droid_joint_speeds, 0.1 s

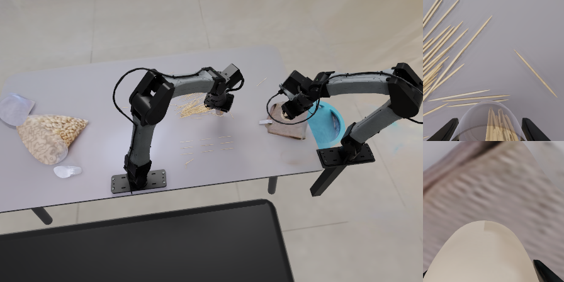R joints 48 78 43 -39 8 21, 197 -218 56, 29 11 -95, 42 -90 3, 51. L joints -57 111 82 -45 -9 -28, 253 57 69, 28 -14 -95, -47 -88 -1, 38. Camera -468 199 1037, 50 -7 -86, -14 -99 0

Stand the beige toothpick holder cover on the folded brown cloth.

[-0.05, 0.11, -0.24, 0.37, -0.04, -0.07, 0.60, -0.40, 0.96, 1.46, -0.90, -0.33, -1.27, 0.71]
